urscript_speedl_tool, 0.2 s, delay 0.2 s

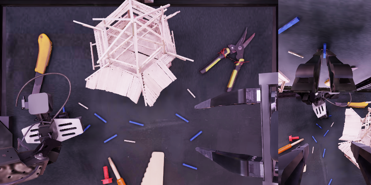R 93 348 -48, -85 52 -4, 0 7 100, 56. L -234 685 -54, -8 90 42, -98 0 -18, 3. Camera 698, -1 100 2, 100 1 0

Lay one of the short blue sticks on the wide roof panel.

speedl(in_tool([0.000, 0.000, 0.000, 0.00, 0.00, 0.00]), a=5) # right
rq_move(1) # right
speedl(in_tool([-0.068, -0.068, -0.164, 0.08, -0.14, 0.18]), a=5) # left
rq_move(254) # left
